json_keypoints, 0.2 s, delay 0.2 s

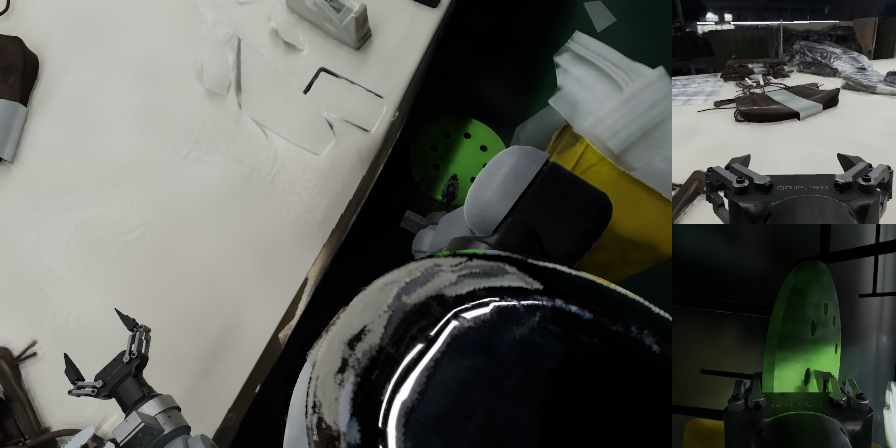R 99 -548 -312, 20 -79 -57, 14 -56 82, 55. L 422 227 172, 95 -13 -28, -14 -99 -2, 102. Camera 76 12 1013, 15 -20 -97, -80 -60 0
{"right": {"points": [74.6, -452.4, -243.3, 93.3, -526.9, -342.9, 103.8, -568.7, -281.2]}, "left": {"points": [307.5, 242.2, 205.0, 413.3, 166.7, 170.1, 430.2, 287.2, 173.0]}}

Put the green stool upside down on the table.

{"right": {"points": [81.3, -458.5, -234.5, 104.2, -550.8, -309.1, 107.9, -565.2, -284.8]}}
